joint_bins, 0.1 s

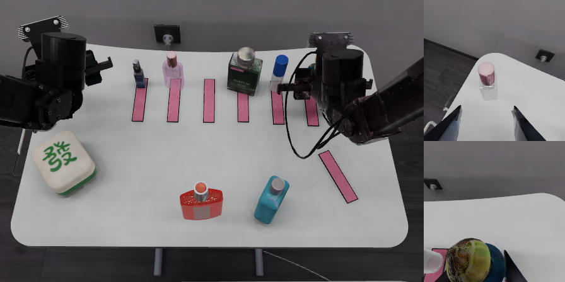R joints 15 120 47 38 12 7, 470 -220 57, 81 0 -58, 1 -100 1, 35. L joints -14 111 49 24 -31 -21, 456 271 99, 76 31 -57, 37 -93 -2, 50. Camera -5 -5 691, 45 -1 -89, 0 -100 1

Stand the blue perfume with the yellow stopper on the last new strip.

128 128 128 128 128 128 69 129 131 130 130 128 129 143
